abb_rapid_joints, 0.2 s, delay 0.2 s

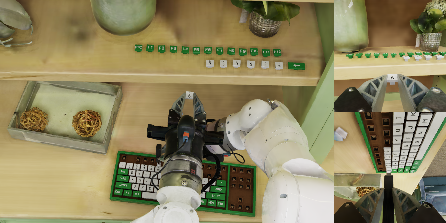R joints -162 82 96 -58 -56 22 -56, 560 -19 116, 9 72 -68, -99 14 1, 15. L joints 54 -91 -39 -112 -42 44 68, 561 -76 356, 99 -10 -8, -10 -99 -1, 15. Camera 9 -17 1196, 53 -1 -85, 0 -100 2
T_ROB_R: MoveAbsJ [-162.0,81.7,95.6,-57.6,-56.2,22.0,-56.4], vmax, fine, tool0;
T_ROB_R: g_MoveTo 14.6;
T_ROB_L: MoveAbsJ [54.0,-91.0,-39.3,-111.7,-42.2,44.0,68.1], vmax, fine, tool0;
T_ROB_L: g_MoveTo 14.7;

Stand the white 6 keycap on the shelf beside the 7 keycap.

T_ROB_R: MoveAbsJ [-162.3,81.9,95.7,-57.1,-56.2,22.2,-56.3], vmax, fine, tool0;
T_ROB_R: g_MoveTo 0.0;
T_ROB_L: MoveAbsJ [45.3,-97.8,-42.8,-99.2,-45.8,44.6,69.0], vmax, fine, tool0;
T_ROB_L: g_MoveTo 0.0;
